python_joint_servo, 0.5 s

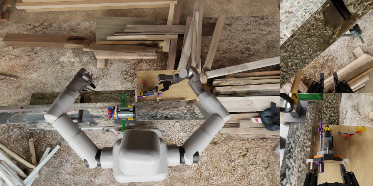R joints 84 50 -96 -74 37 9 69, 479 -174 222, -4 57 -82, 100 5 -1, 48. L joints -104 41 130 -65 115 -55 39, 519 372 183, 10 6 -99, 63 77 11, 20. Camera 55 -8 1349, 32 0 -95, -3 -100 -1
right.servo_j([1.472, 0.871, -1.671, -1.288, 0.650, 0.161, 1.196])
right.gripper.move(0.048)
left.servo_j([-1.820, 0.724, 2.272, -1.133, 2.014, -0.955, 0.677])
left.gripper.move(0.020)

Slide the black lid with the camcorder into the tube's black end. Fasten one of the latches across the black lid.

right.servo_j([1.528, 0.864, -1.759, -1.288, 0.702, 0.138, 1.169])
left.servo_j([-1.650, 0.892, 2.254, -1.096, 1.970, -0.883, 0.361])
left.gripper.move(0.019)
